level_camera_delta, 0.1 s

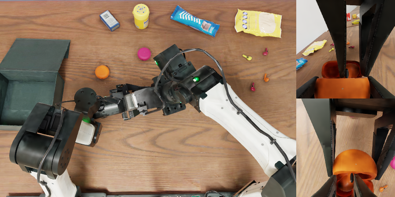R 27 742 258, -38 91 16, -30 -29 91, 18. L 9 759 268, 97 1 24, 23 25 -94, 49. Camera 906, 1 94 33, 100 -1 0

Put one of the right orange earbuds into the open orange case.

R499498501501500500501 L500500500500500500489
